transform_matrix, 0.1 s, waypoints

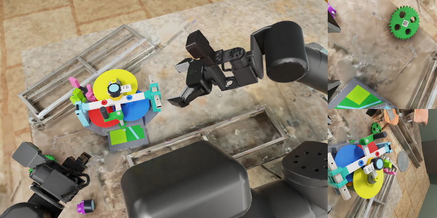R 389 -115 327, 43 69 -58, 85 -53 0, 107. L 305 207 163, 42 -5 -91, 54 -79 29, 72. Camera 12 44 877, 48 -18 -86, -35 -94 0
right matrix: 0.303 0.848 0.435 0.389 0.493 -0.530 0.690 -0.115 0.816 0.005 -0.579 0.327; gripper: 0.107
left matrix: 0.734 0.535 0.417 0.305 0.607 -0.793 -0.052 0.207 0.303 0.292 -0.907 0.163; gripper: 0.072

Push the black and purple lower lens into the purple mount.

right matrix: 0.303 0.852 0.428 0.388 0.495 -0.524 0.693 -0.115 0.814 0.002 -0.581 0.326
left matrix: 0.665 0.663 0.343 0.285 0.710 -0.704 -0.016 0.214 0.230 0.254 -0.939 0.133; gripper: 0.063
